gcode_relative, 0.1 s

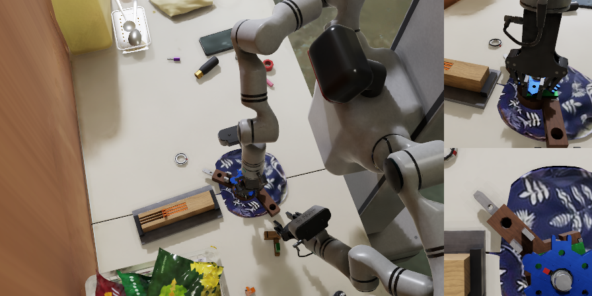R 248 43 69, 0 7 -100, -99 -14 -1, 20. L 184 151 103, 28 -65 -71, -92 -40 1, 37. Camera 436 542 1385, -9 -44 -89, -98 21 0

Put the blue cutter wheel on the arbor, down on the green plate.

T1 G91 G1 X-0.1 Y0.1 Z-1.7 A0.0 B0.0 C0.0 S0.0
T2 G91 G1 X0.0 Y0.0 Z0.0 A0.0 B0.0 C0.0 S38.8
